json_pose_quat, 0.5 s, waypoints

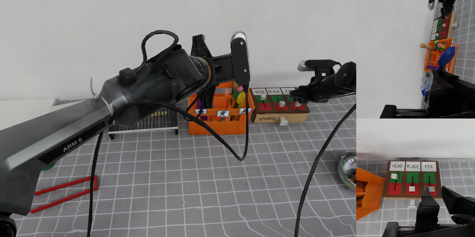R 522 -358 100, 57 0 -82, 0 -100 -1, 34. L 413 -33 290, 76 -32 -57, -63 -11 -77, 6. Camera 11 35 589, 66 2 -75, 0 -100 -3
{"right": {"position": [0.522, -0.358, 0.100], "rotation": [0.002, -0.954, 0.002, -0.300], "gripper": 0.034}, "left": {"position": [0.413, -0.033, 0.290], "rotation": [0.184, -0.610, 0.641, -0.427], "gripper": 0.006}}

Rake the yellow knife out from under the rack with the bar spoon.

{"left": {"position": [0.372, -0.018, 0.239], "rotation": [0.244, -0.491, 0.767, -0.334], "gripper": 0.000}}
